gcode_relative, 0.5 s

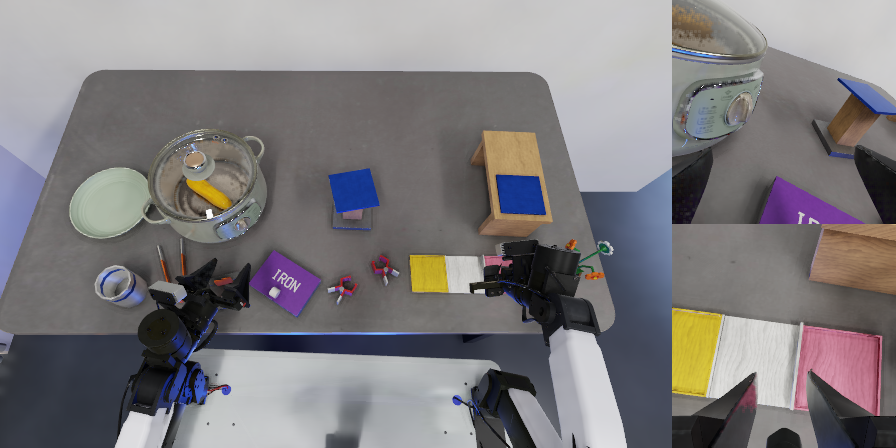R 243 -311 102, 54 7 -84, 14 -99 1, 30. L 224 229 131, 92 -34 -21, -23 -87 43, 88. Camera -2 10 855, 41 1 -91, 4 -100 0

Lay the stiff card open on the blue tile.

T1 G91 G1 X5.0 Y-8.3 Z-30.3 A0.6 B2.3 C-4.6 S30.2
